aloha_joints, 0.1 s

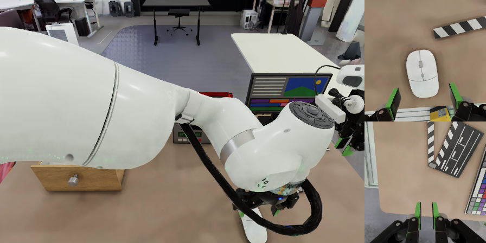R joints -100 73 127 -138 -50 81 -48, 373 -408 202, 0 1 -100, 99 13 0, 22. L joints -50 24 -18 -101 14 124 -75, 281 -187 58, 7 1 -100, 2 -100 -1, 81. Camera -9 15 598, 78 -1 -62, -1 -100 0
[-0.868, 0.417, -0.316, -1.758, 0.249, 2.171, -1.304, 0.93, -1.742, 1.269, 2.217, -2.406, -0.876, 1.406, -0.841, 0.25]

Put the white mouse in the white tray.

[-0.869, 0.430, -0.313, -1.773, 0.258, 2.197, -1.311, 0.94, -1.742, 1.269, 2.217, -2.406, -0.876, 1.406, -0.841, 0.25]
